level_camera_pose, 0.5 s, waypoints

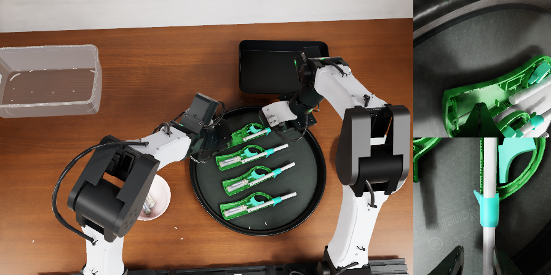R 208 867 381, -23 97 -9, -37 0 93, 25. L 56 876 337, 56 80 22, 74 -60 30, 0. Camera 897, 0 93 37, 100 0 0
R552717345477597491463500593025 L514719334556580522574440530000

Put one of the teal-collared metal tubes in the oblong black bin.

R550718347476597490459499591025 L513720334555581521574441533000
